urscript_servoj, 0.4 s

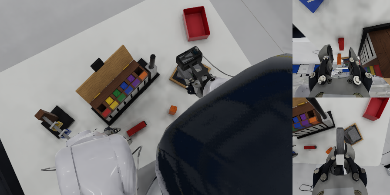R joints -71 -75 67 -127 -89 31 84, 366 -168 197, 53 2 -85, -5 -100 -5, 22. L joints -34 -108 102 -92 165 8 -33, 343 119 66, 0 -38 -93, 100 0 0, 46. Camera 260 71 1023, 16 -10 -98, -54 -84 0
servoj([-1.2479, -1.3018, 1.1744, -2.2177, -1.5589, 0.5327, 1.4717]) # right
rq_move(202) # right
servoj([-0.5917, -1.8848, 1.7823, -1.6102, 2.8748, 0.1396, -0.5822]) # left
rq_move(145) # left

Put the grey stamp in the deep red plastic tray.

servoj([-1.1542, -1.2914, 1.2991, -2.0974, -1.4874, 0.5099, 1.4959]) # right
rq_move(255) # right
servoj([-0.5935, -1.8788, 1.7751, -1.6102, 2.8821, 0.1374, -0.5750]) # left
